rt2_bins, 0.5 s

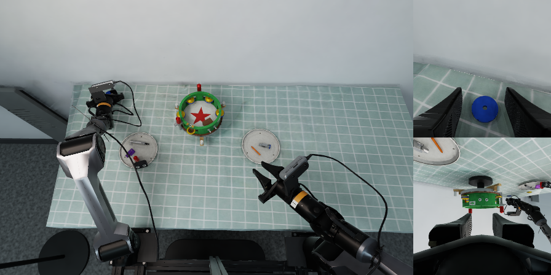R 222 -111 169, 69 60 -40, -65 76 1, 30. L 583 485 34, 87 28 -41, 31 -95 0, 49. Camera 36 50 851, 39 1 -92, 2 -100 0

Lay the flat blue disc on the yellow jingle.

0 128 128 128 128 128 128 177 129 128 121 128 128 128 126
